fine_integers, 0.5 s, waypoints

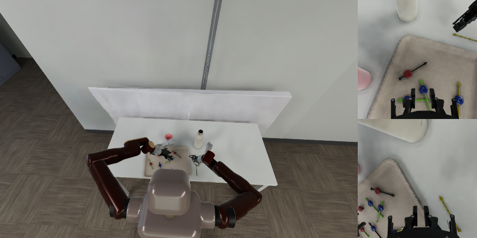R 419 -129 71, 34 28 -90, -41 -81 -41, 13. L 446 64 83, 23 -56 -80, -92 -39 1, 28. Camera -118 -35 1232, 63 4 -77, 7 -100 1
41915,-12866,7127,-26587,6867,-3704,1286,44587,6444,8257,22395,-14764,7380,2817

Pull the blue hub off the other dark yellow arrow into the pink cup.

42114,-10974,8357,-23399,12852,-4176,1221,34846,4308,4880,20100,-15617,8002,2730
